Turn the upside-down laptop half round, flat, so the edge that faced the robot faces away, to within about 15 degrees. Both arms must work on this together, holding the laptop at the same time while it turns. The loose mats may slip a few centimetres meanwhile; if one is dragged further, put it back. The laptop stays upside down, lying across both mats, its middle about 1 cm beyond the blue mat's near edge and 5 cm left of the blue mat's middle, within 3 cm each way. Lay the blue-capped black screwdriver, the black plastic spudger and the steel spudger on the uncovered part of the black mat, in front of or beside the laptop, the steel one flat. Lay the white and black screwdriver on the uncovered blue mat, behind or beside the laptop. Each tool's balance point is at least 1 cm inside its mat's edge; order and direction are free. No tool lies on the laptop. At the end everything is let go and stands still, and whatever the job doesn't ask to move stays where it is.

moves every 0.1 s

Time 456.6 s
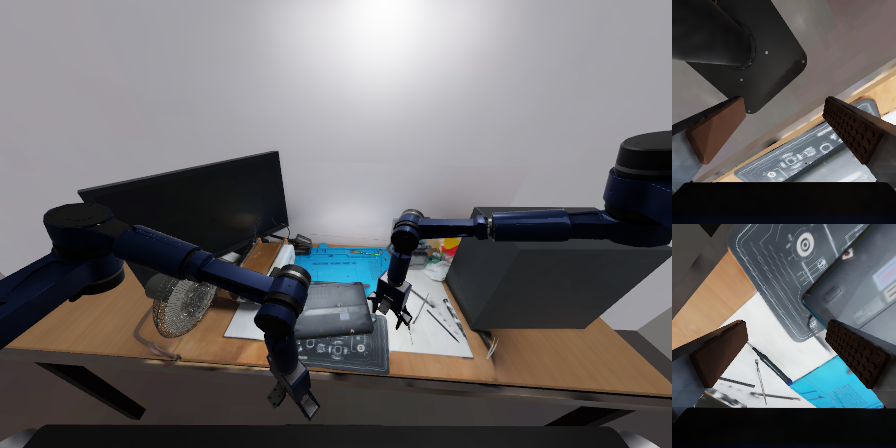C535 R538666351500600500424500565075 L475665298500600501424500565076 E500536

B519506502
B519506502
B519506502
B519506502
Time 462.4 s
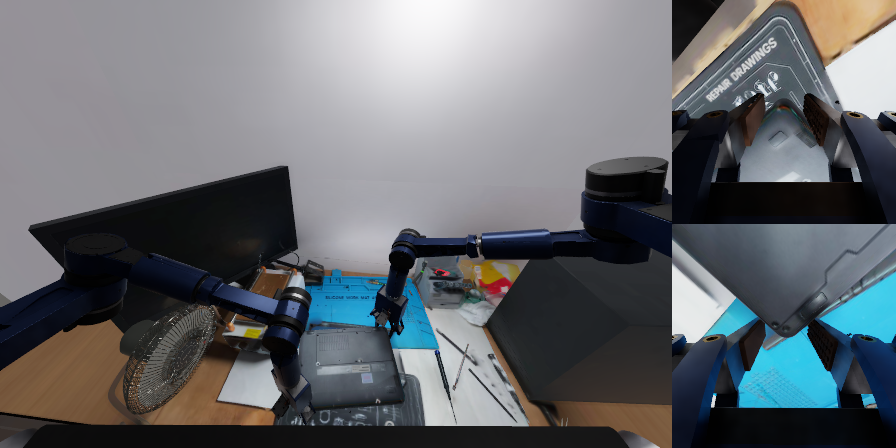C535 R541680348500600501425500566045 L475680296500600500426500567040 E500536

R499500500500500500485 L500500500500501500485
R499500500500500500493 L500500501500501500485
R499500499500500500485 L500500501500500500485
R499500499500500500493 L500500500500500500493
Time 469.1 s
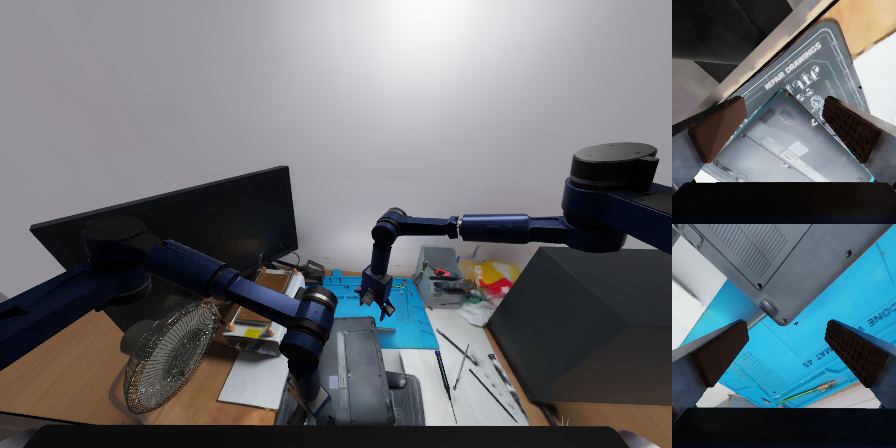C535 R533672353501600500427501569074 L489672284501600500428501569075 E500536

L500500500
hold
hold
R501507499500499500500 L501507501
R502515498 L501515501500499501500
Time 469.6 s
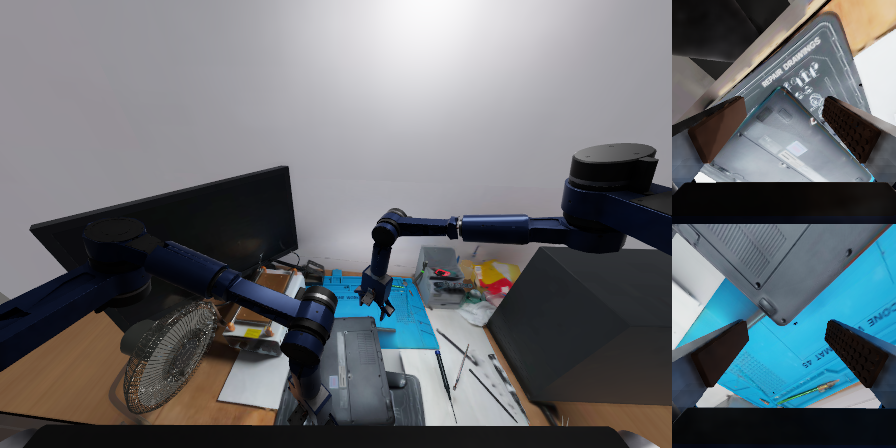C535 R533673353501600500427500568074 L490673285501600501427500569075 E500536

R503520498500499500500 L500520499
R502522498 L501522499
R501519499 L500519499
R500516499 L500515499
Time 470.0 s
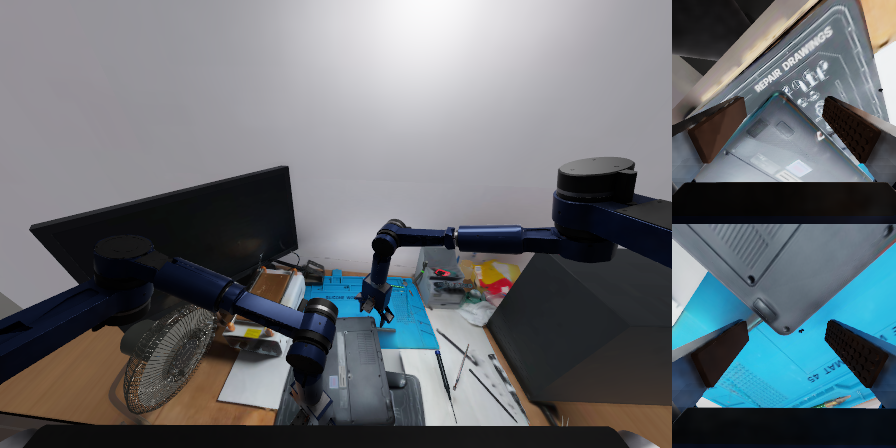C535 R534682353501600500426500568074 L490682285500600501427499568075 E500536

R500508499500499500493 L500508499500500500493
R500502499500499500493 L500502499500500500493
R500500500500500500485 L500500500500500500485
R500500500500500500485 L500500500500500500485
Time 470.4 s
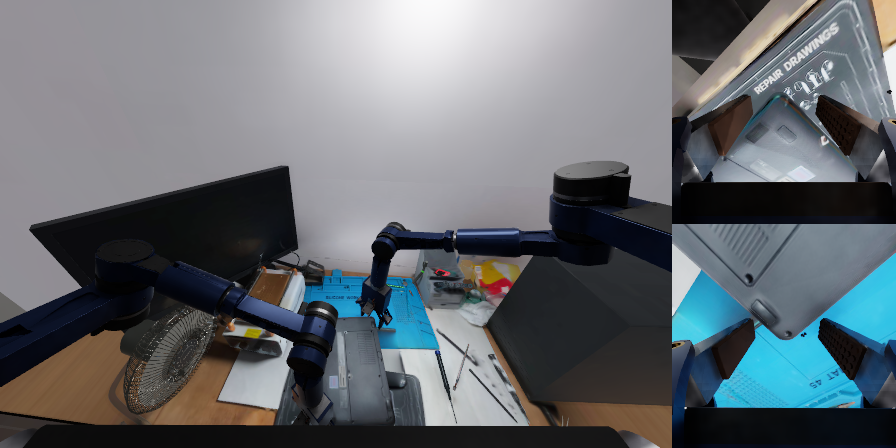C535 R534683353501600500426500567060 L490683285500600500427500569061 E500536

R500500500500500500485 L500500500500500500485
R500500500500500500485 L500500500500500500485
R500500500500500500485 L499500501500500500485
R500500500500500500485 L500500501500500500485
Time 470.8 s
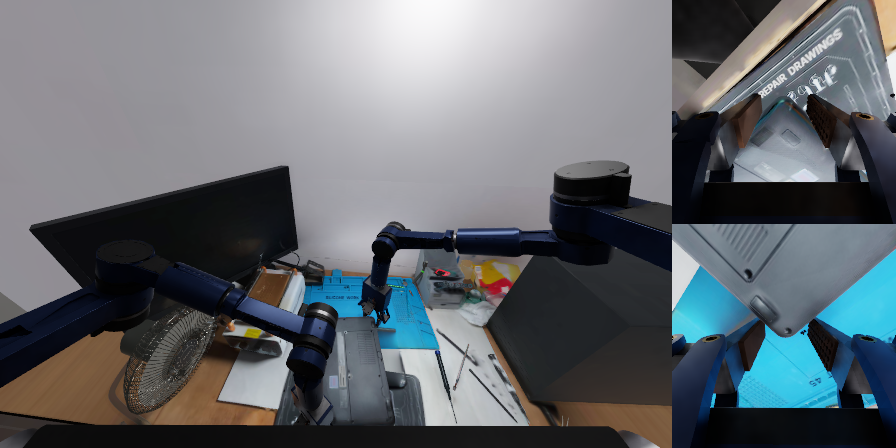C535 R535683354501600501426500567044 L490683284500600500427500569048 E500536

R500500500500500500485 L500500501500500500485
R500500500500500500485 L500500501500499500493
R500500499499500500485 L500500501500499500485
R499500499499500501485 L500500501500500500493
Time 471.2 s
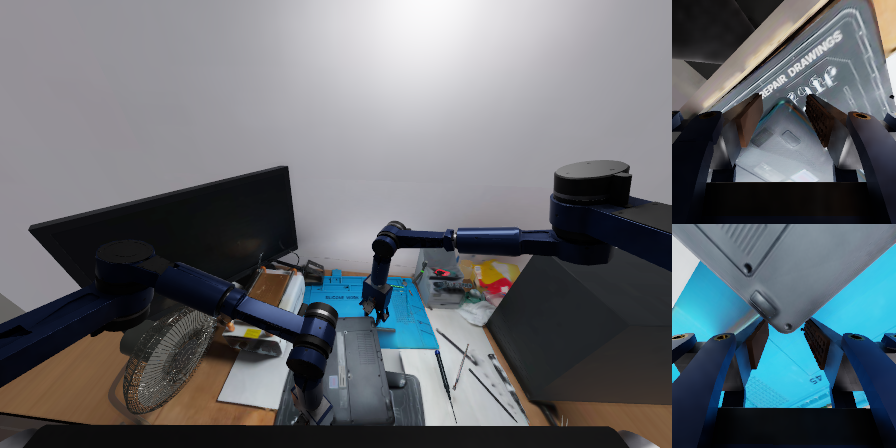C535 R535683354501600501426500567038 L490683283500600499427500568046 E500536

R499500499500500501485 L500500501500500500485
R499500499500500500493 L500500501500500500493
R499500499500500500493 L500500501501500500493
R499495498500500500493 L500495501501500500493
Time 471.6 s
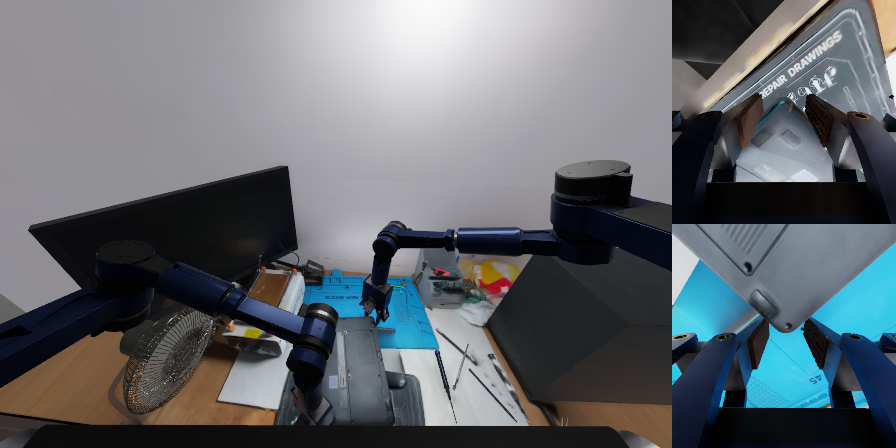C535 R535683354501600501426500567037 L489683283499600499427500568045 E500536

R499490498 L500489502
R499488499 L500488502
R499488499 L500488502
R499493499 L501493502
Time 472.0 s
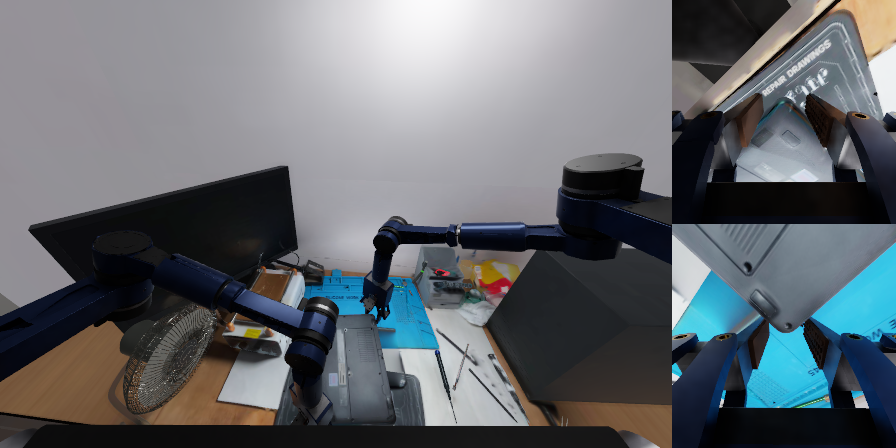C535 R535679354501600501426500568037 L489678283499600499427500569045 E500536

R499498499 L501498502
R499500498
R499500498
hold
hold
R499500498
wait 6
R503500497500503500490 L496500505500503500490
R507500496500507500490 L493500509500507500490
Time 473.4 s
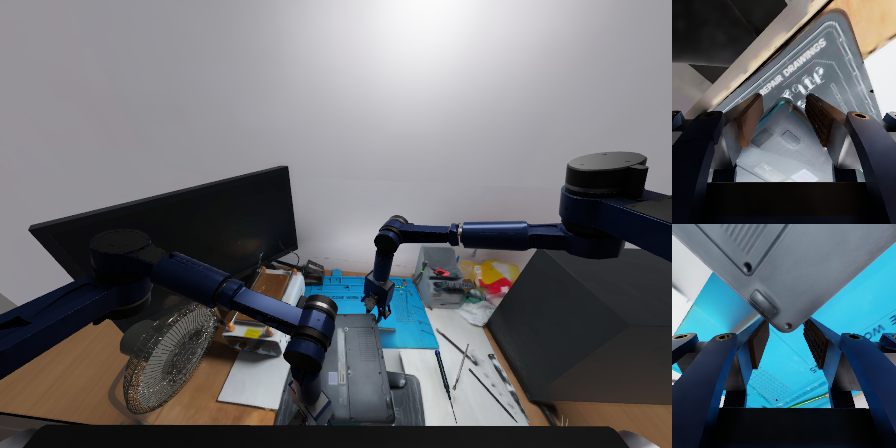C535 R536678354501600501429500570036 L488678284499600499430500571045 E500536

R514500492499513500490 L487500518500513500490
R520500488499518500490 L482500524500518500490
R524500483500522501490 L479500532500521500490
R526500479500525501490 L479500538500524500490
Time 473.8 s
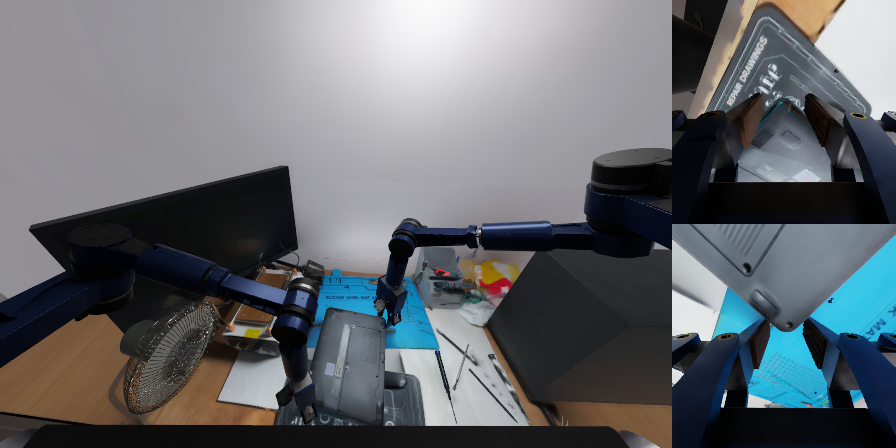C535 R544678350501600502449499586035 L481678293499600499450501587044 E500536

R524500476499525500490 L481500542501525500490
R520500474499525500490 L484500544501525499490
R515500473500525500490 L489500545500524499490
R512500472500524500490 L492500546500524500490
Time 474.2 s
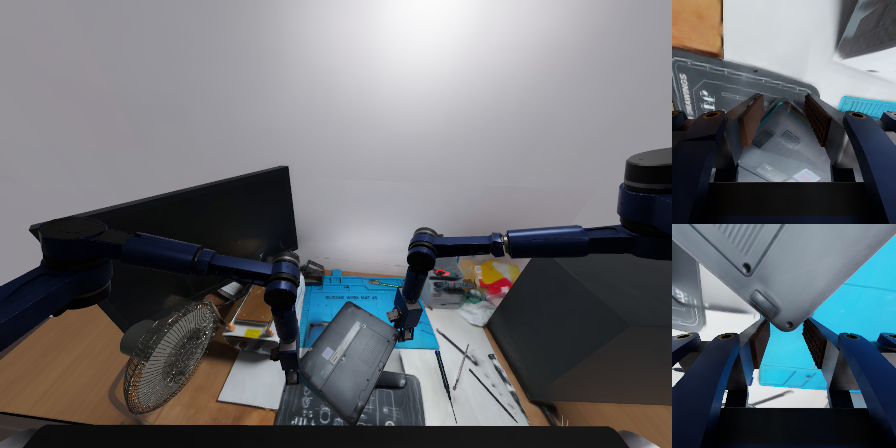C535 R555679337502600501493499600035 L473678314499600499495501600043 E500536

R508499471500524501490 L497500546501523500490
R505499471500524501490 L501500546501523500490
R501500471499523500490 L505499545500523500490
R497500472499523500490 L509499543500522499490
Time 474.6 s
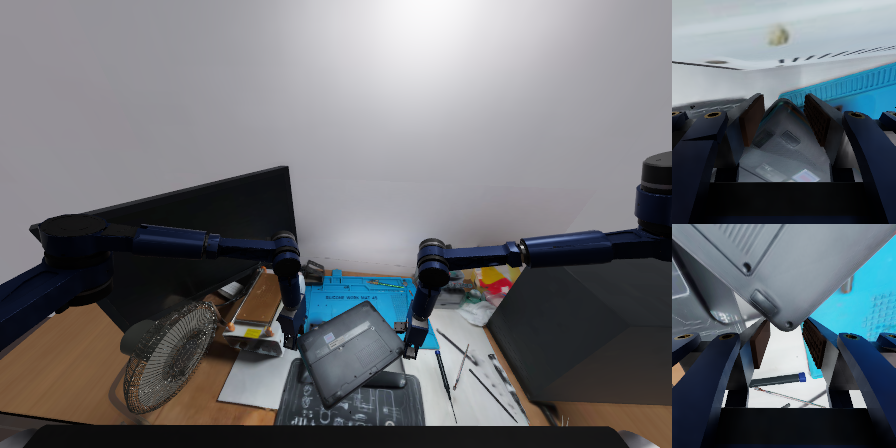C535 R557679326502600500528499596035 L473678333498600500529500596043 E500536

R493500473500522501490 L512500541500521499490
R491500474500521501490 L514500538500521500490
R490501480500517500490 L515501530500518500490
R490503484500513500490 L514503523500514500490
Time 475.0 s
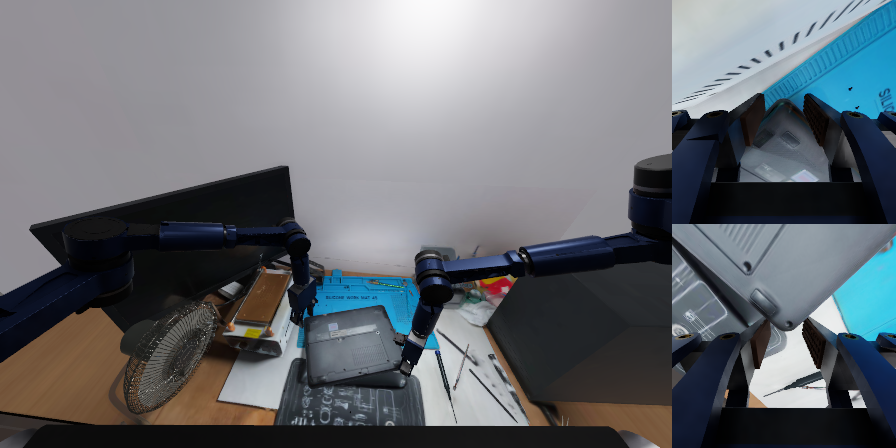C535 R554679314502600500561499579034 L478679352498600501561500580041 E500536

R492506489500508501490 L511506514500509499490
R494508494500505501490 L509508507500505499490
R496507498500502500532 L505507502499502500525
R498506499500500500532 L504506499499500500525
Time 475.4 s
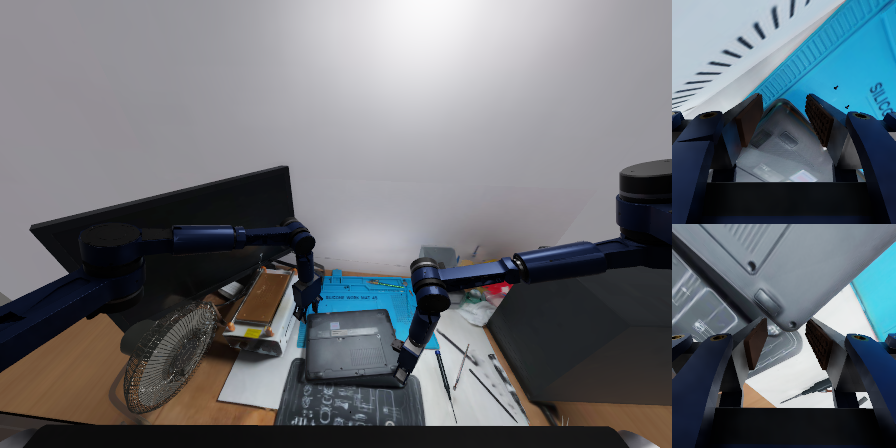C535 R552682312501600500567499575049 L480681356499600501567500575053 E500536

R498503500501499501524 L503503498500500499518
R499500500500499501506 L502501498
hold
hold
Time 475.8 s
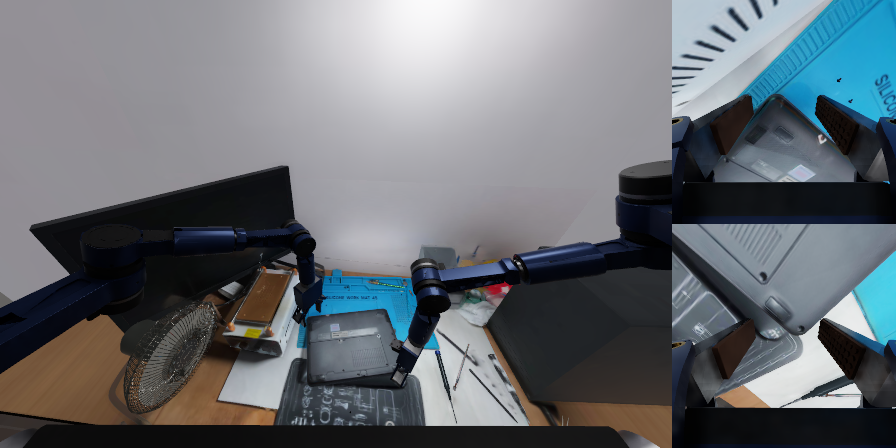C535 R551682312500600500566500575064 L481682355500600501567500574064 E500536

hold
hold
R499493500 L500492500500500500512
R500486500 L500485499500500500512
R507475502501507499493 L499472500500500500509
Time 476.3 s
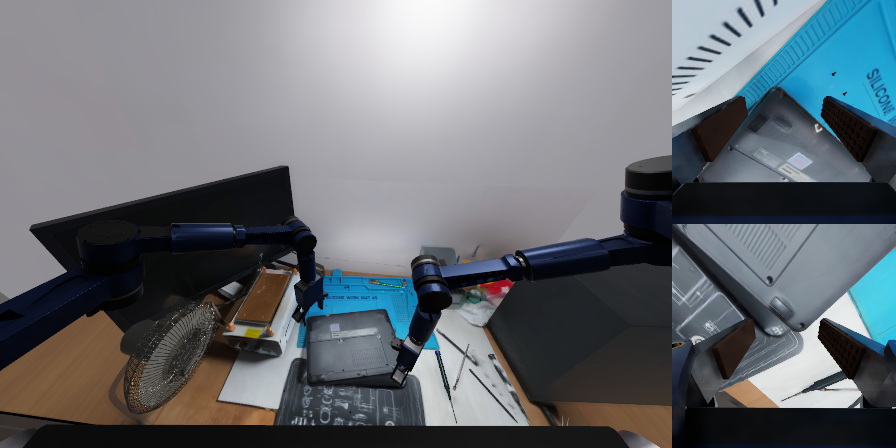C535 R550679312500600500566500576064 L482679354500600501567499574073 E500536

R513467504501514499493 L498461499
R526479507500526500486 L490458490500496500500
R538493509500537500491 L482459481500493500500
R542497509500540499495 L475464474500493500500
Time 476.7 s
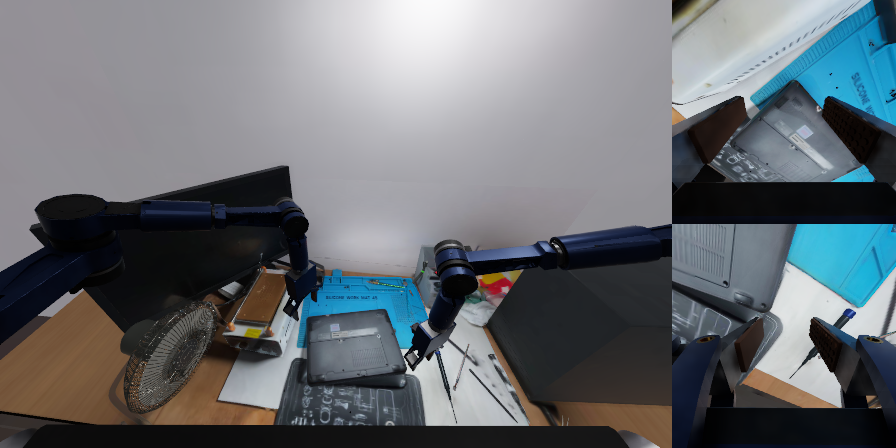C535 R563670314501600501593499537048 L477660347500600500561500579075 E500536

R541496508500540499500 L471469469500491500500
R538502508501533500500 L471472470500491500500
R536508508501527500500 L473474472501492501500
R526511504500515499500 L481481481501494501500
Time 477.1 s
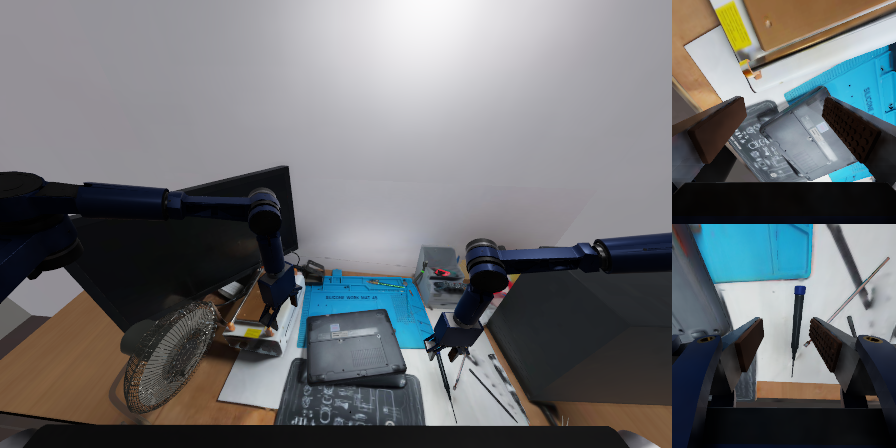C535 R579672317501600501600499492048 L466649334500600500550500587075 E500536

R515513502500504499500 L489488489500497500500
R506508500 L495495495
R502502499
hold
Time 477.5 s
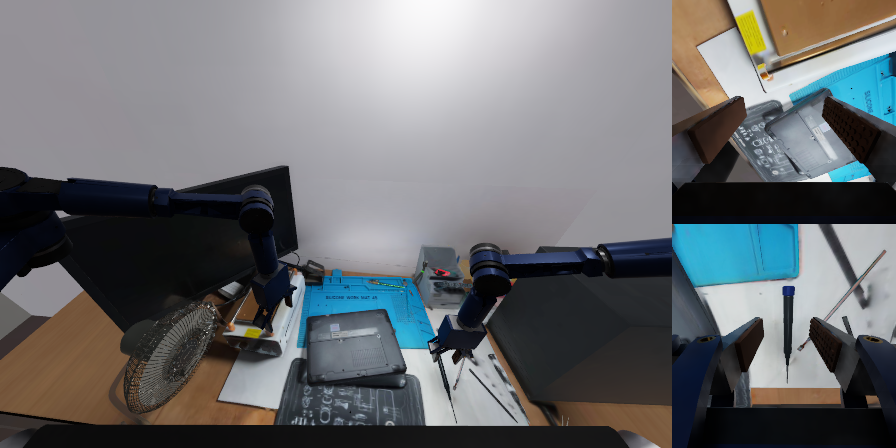C535 R581674317501600501599499490048 L464647332500600500548500588075 E500536

hold
R501506495500500501484
R501512490499500501484
R502518490499500500490
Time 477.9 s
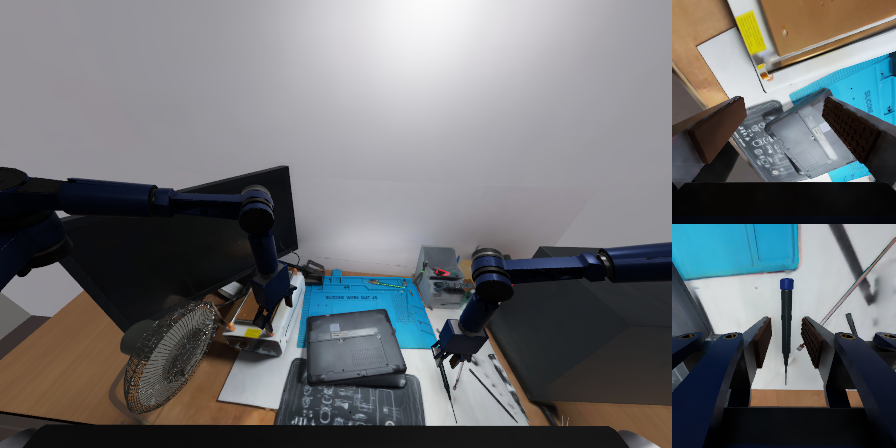C535 R582677315501600501599500490032 L464647332500600500548500588075 E500536

R501522493
R501517496
R500511498
R500505500500500500469
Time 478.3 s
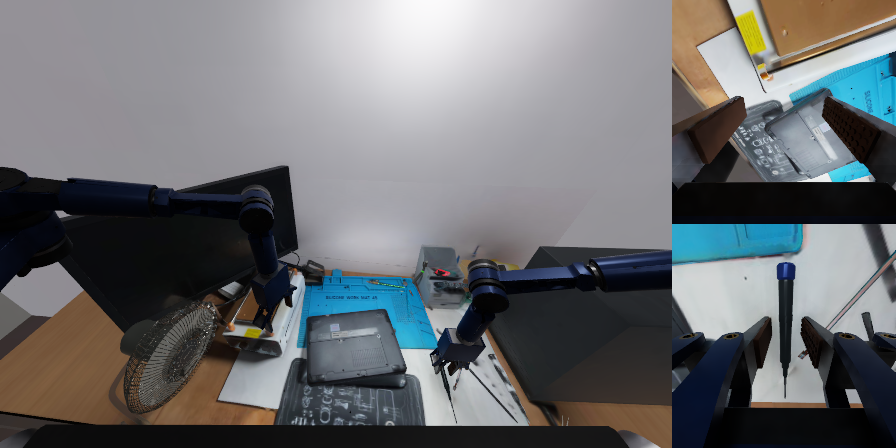C535 R582684314501600501599499490031 L464647332500600500548500588075 E500536

R500501499500500500469
R500500500500500500481
R500500500500500500488
R500500500500500500488
R500500500500500500488
R500491500
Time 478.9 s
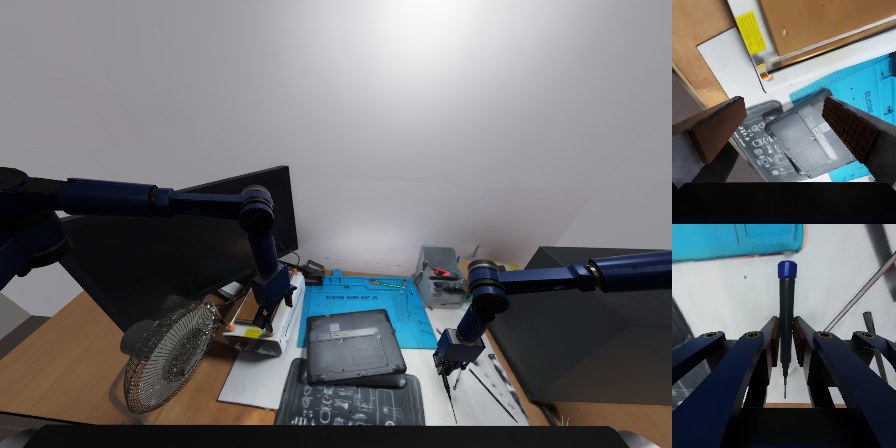C535 R582684313500600500599500490013 L464647332500600500548500588075 E500536

R500482500
R500479501
R500479501
R500488501
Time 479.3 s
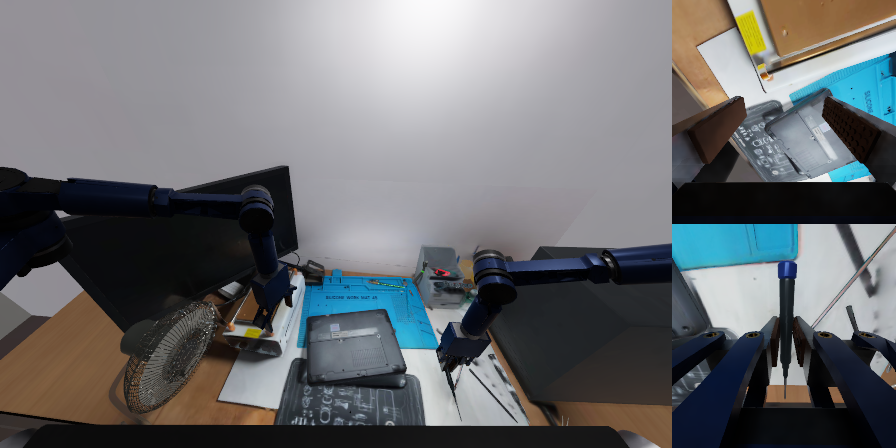C535 R582676313500600500599500490013 L464647332500600500548500588075 E500536

R500497501
hold
hold
R499494499500499500490
R497488498500498500490
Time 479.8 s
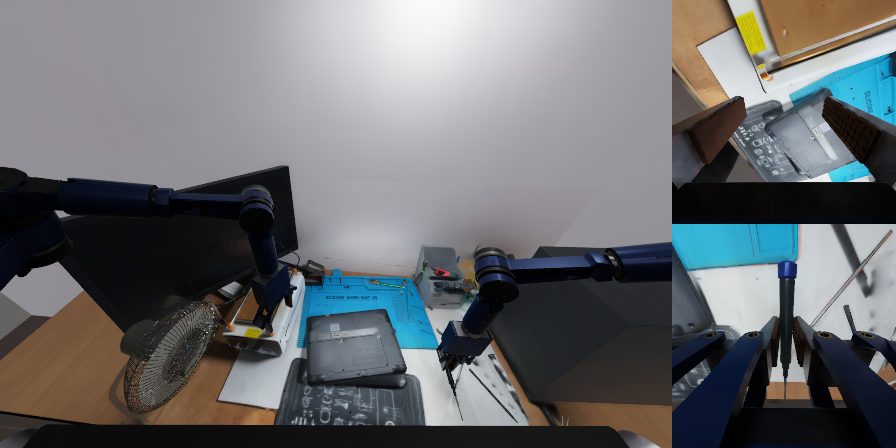C535 R581674313500600500600500491013 L464647332500600500548500588075 E500536

R483488492500487500490
R469490484500475500490
R457494477500468501490
R451498473500463501490
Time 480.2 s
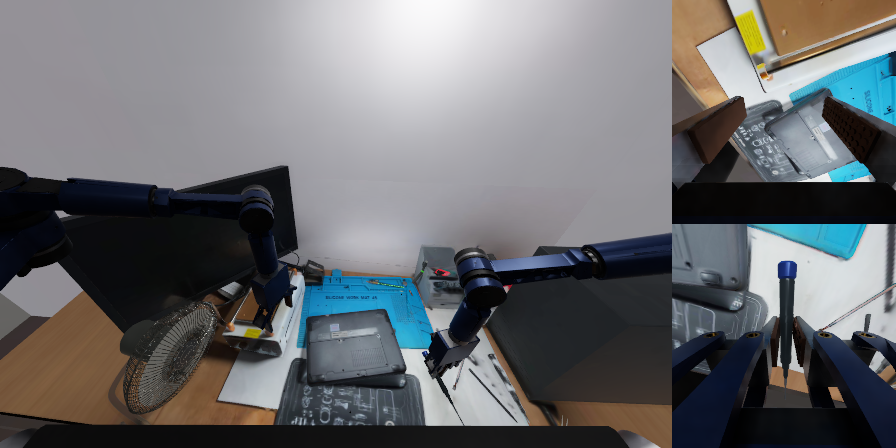C535 R567670306500600500595500531013 L464647332500600500548500588075 E500536

R449500471500461500490
R448500471500461500490
R448500471500461501490
R448500470500461501490
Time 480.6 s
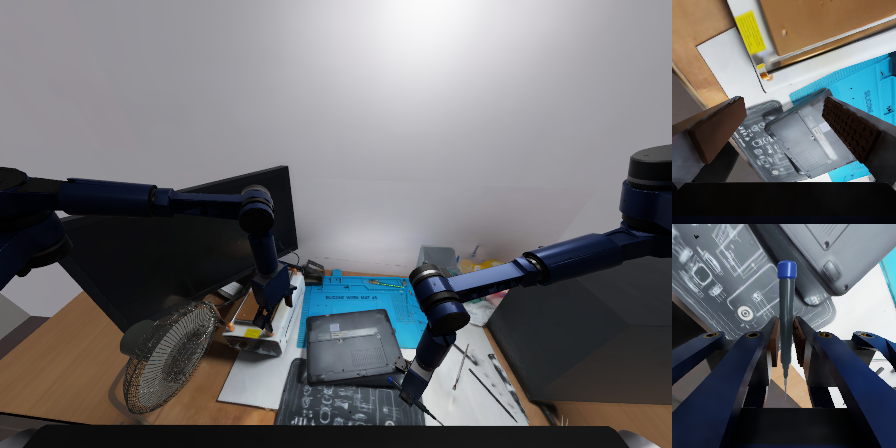C535 R545670294500600500560500580013 L464647332500600500548500588075 E500536

R450502471500463500490
R452505472500464500490
R466516479500475500490
R479526486500485500490
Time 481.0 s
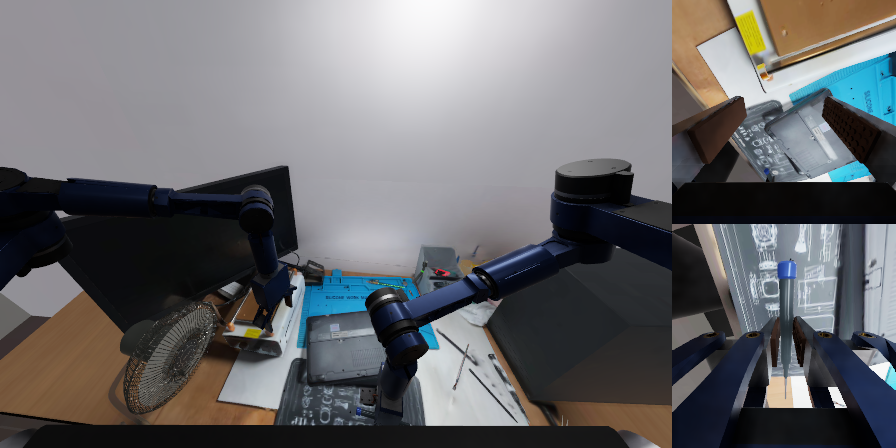C535 R528673286500600501522499598013 L464647332500600500548500588075 E500536

R490525492499493500490
R497521496
R499514498
R500507498
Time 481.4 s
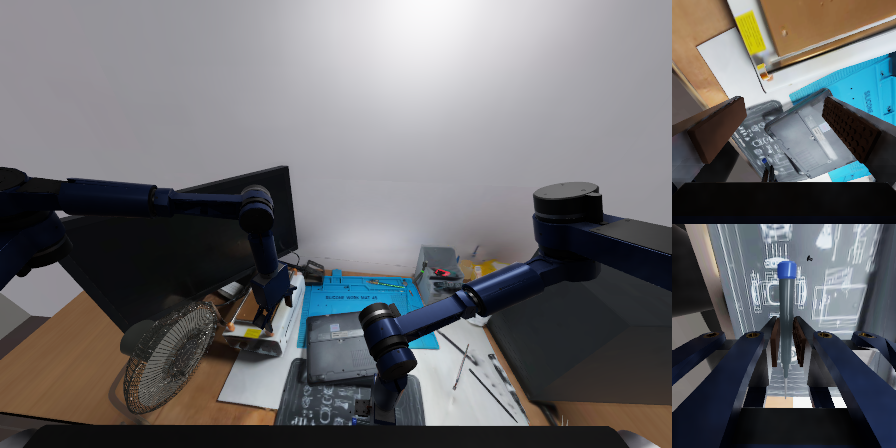C535 R526683284500600500516500599013 L464647332500600500548500588075 E500536

R500503500
R500501500
hold
hold
R500499499500499500516
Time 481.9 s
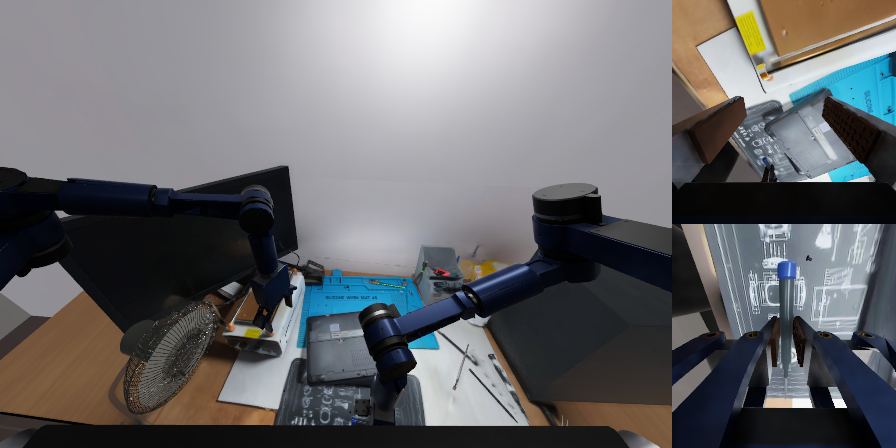C535 R526683284500600501516499599014 L464647332500600500548500588075 E500536

R500499499500499500516
R500499500500500500514
hold
R500492500
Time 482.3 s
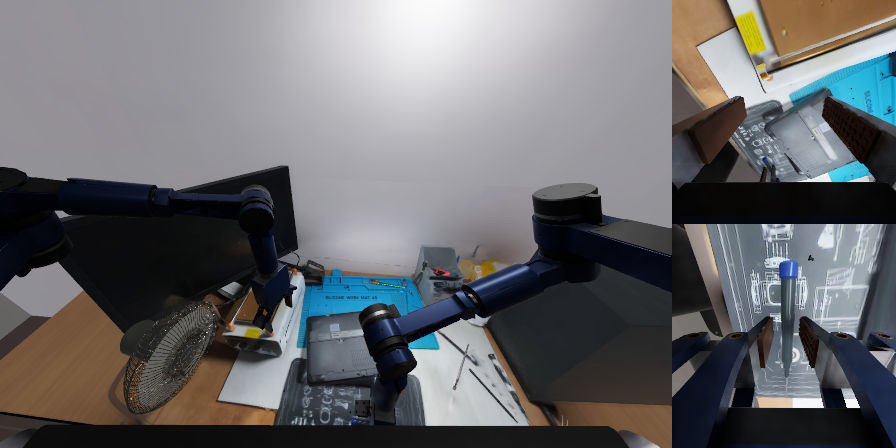C535 R526682283500600500515500599027 L464647332500600500548500588075 E500536

R500485500
R510474505500505499521
R520466509501510498521
R538478517502519496513
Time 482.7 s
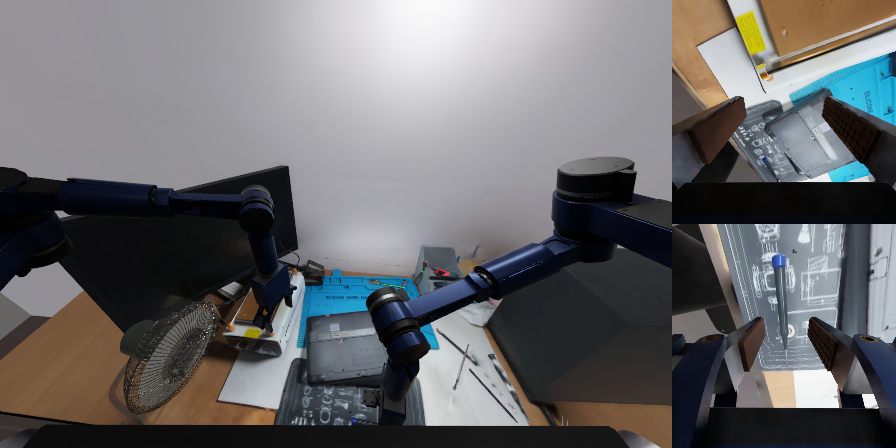C535 R533672286503600500527499596046 L463647332500600500548500588075 E500536

R554492521502526494500
R559497522502528493500
R559497522503528494500
R560497522504528494500
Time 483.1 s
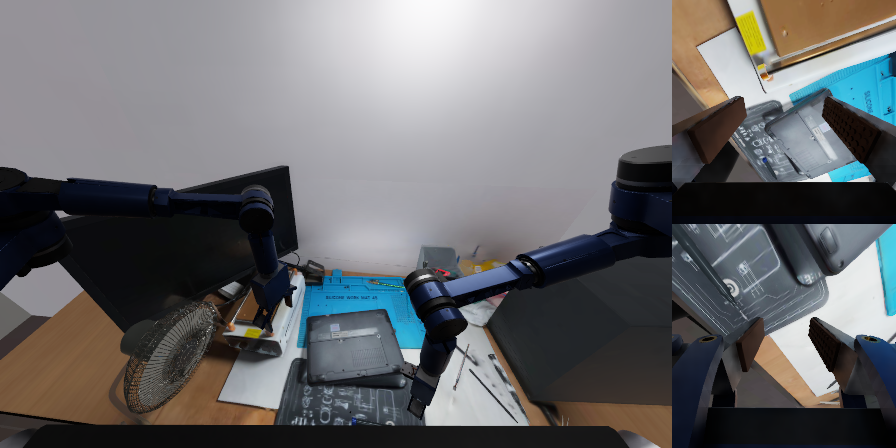C535 R555670293511599501560492580047 L464647332500600500548500588075 E500536

R560498521504529493500
R560498521505529493500
R560497521506528494500
R560497521506528494500
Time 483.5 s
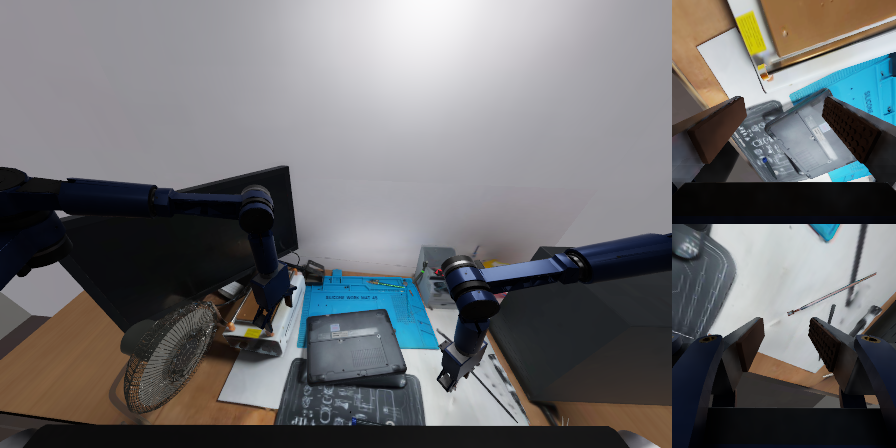C535 R584668303522597501589479540047 L464647332500600500548500588075 E500536

R561497521507528494500
R558499520507524494500
R556501518506521495500
R549507515504513497500
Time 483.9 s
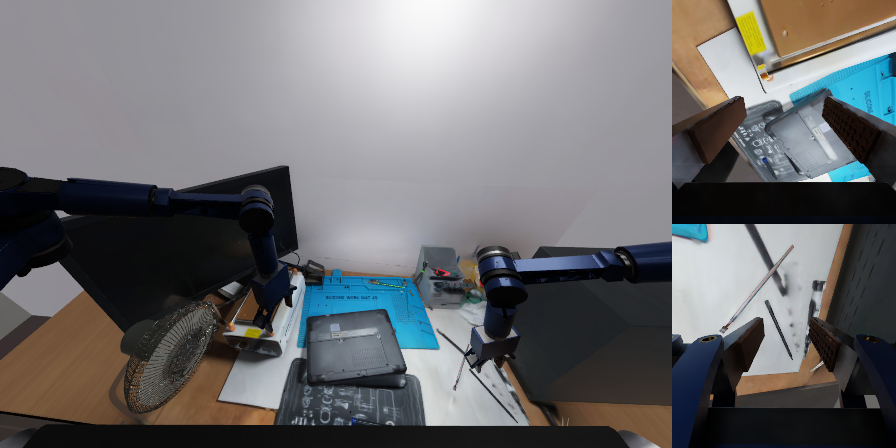C535 R608668311530595502595470507047 L464647332500600500548500588075 E500536

R544511513502506498500
R532509508500503499500
R521507505
R510504502
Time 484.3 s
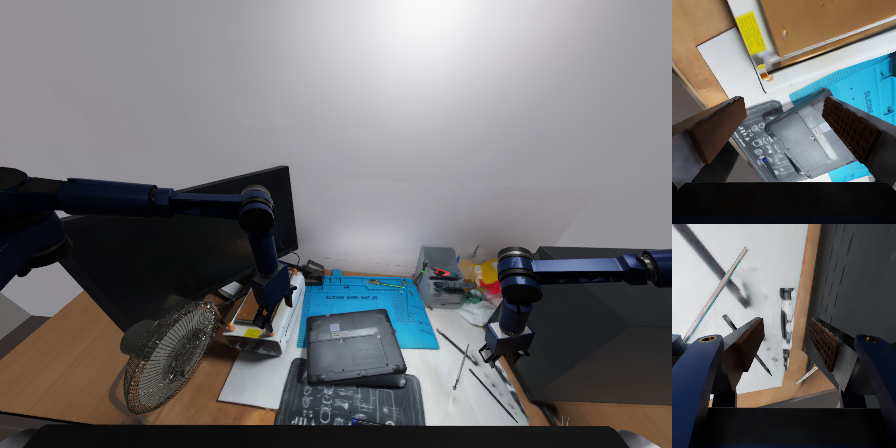C535 R620672314531595501595469503047 L464647332500600500548500588075 E500536

R502501500
hold
hold
R502505497501501500483
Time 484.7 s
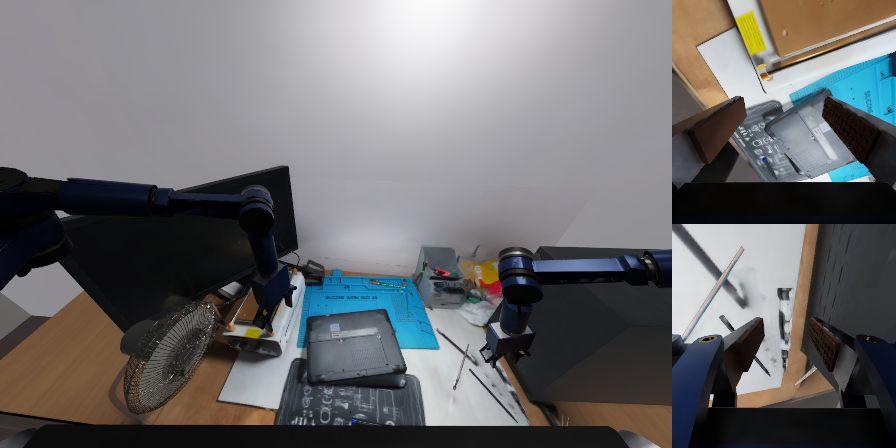C535 R621673314531595501595468502044 L464647332500600500548500588075 E500536

R504510494501501500483
R506516491500501500489
R507521491
R506518494
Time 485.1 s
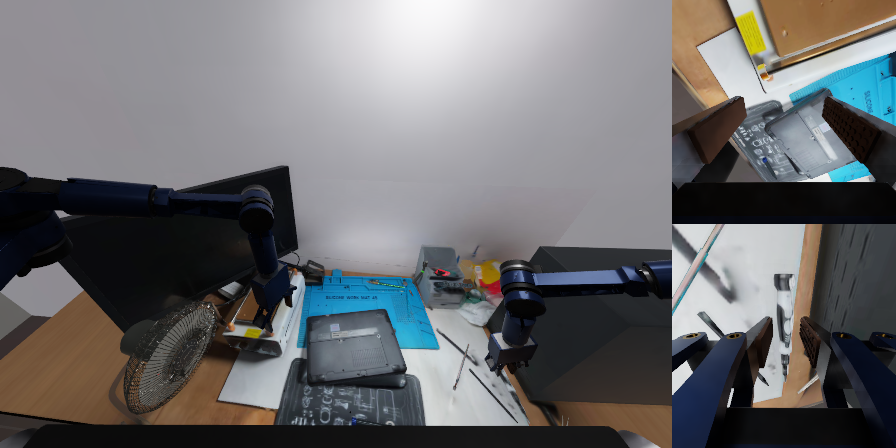C535 R623679311531595502595469501029 L464647332500600500548500588075 E500536

R505514498
R503508499
R501504499
R500502500500500500471
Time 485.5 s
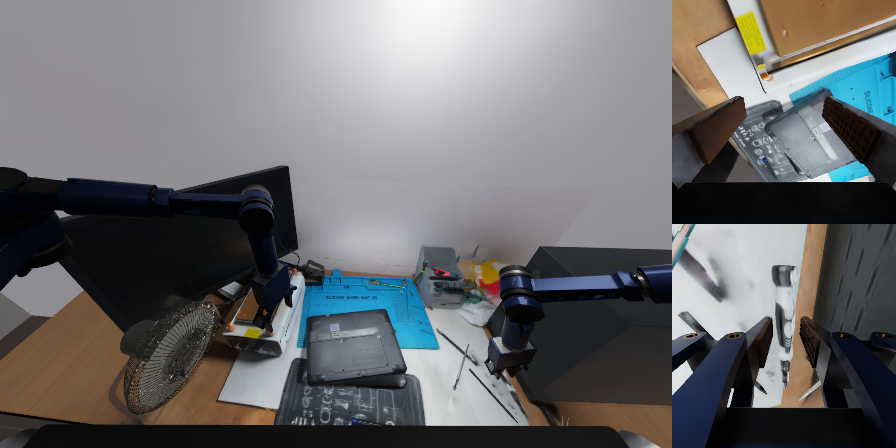C535 R624683311531595501595469501023 L464647332500600500548500588075 E500536

R500500500500500500471
R500500500500500500483
R500500500500500500484
R500500500500500500484
R499491500
